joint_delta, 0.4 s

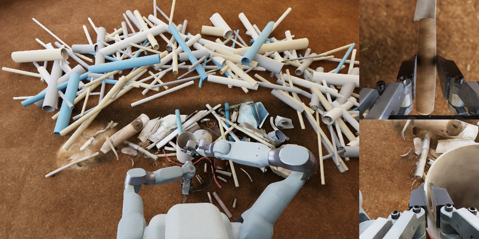R joints 54 50 -114 112 89 -2 -8, 450 1 408, 25 68 -69, 94 -34 0, 8. L joints 15 -79 71 -70 35 -30 65, 257 -25 40, -27 2 -96, 16 99 -2, 22. Camera 72 42 1576, 45 -3 -89, -5 -100 1

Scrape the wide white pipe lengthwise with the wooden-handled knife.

R500500500500500500500492 L503707382327380622441478
